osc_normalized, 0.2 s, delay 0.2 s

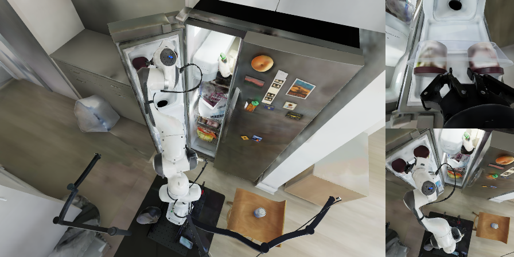R 522 358 1604, 54 57 -62, -72 69 0, 50. Camera -221 -172 2299, 49 20 -85, 38 -93 0

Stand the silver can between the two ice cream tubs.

[-0.090, -0.085, 0.084, 0.001, -0.003, -0.005, 0.19]
